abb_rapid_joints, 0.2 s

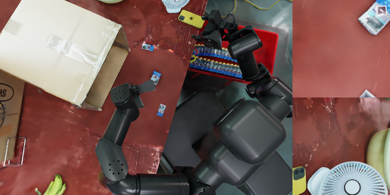R joints 7 -17 -17 -135 7 74 42, 461 -337 131, 78 21 -59, 27 -96 2, 105. L joints 69 143 47 -110 37 29 -48, 427 149 90, -4 -10 -99, -91 42 -1, 45. Camera 298 182 1181, 7 -7 -100, -70 -71 0
T_ROB_R: MoveAbsJ [6.7,-17.2,-16.9,-135.2,6.9,74.0,42.4], vmax, fine, tool0;
T_ROB_R: g_MoveTo 104.6;
T_ROB_L: MoveAbsJ [69.3,143.2,47.4,-110.2,36.9,29.0,-48.1], vmax, fine, tool0;
T_ROB_L: g_MoveTo 44.5;

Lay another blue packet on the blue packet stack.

T_ROB_L: MoveAbsJ [69.4,136.7,43.1,-106.5,22.6,11.6,-54.4], vmax, fine, tool0;
T_ROB_L: g_MoveTo 46.3;
